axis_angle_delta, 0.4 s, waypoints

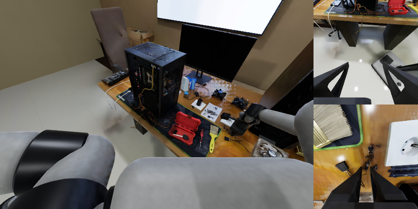R 414 -414 13, 0 0 -100, 67 -74 0, 21. L 200 397 87, 63 -48 -61, -61 -80 0, 89. Base. Camera 62 61 634, 70 0 -72, 0 -100 0

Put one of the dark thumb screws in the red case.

right position: 0.0 0.1 -0.6; rotation: -0.08 0.99 -0.14 0.5; gripper: 1.4
left position: 0.0 0.0 0.0; gripper: 9.0
base: 0.0 0.0 0.0
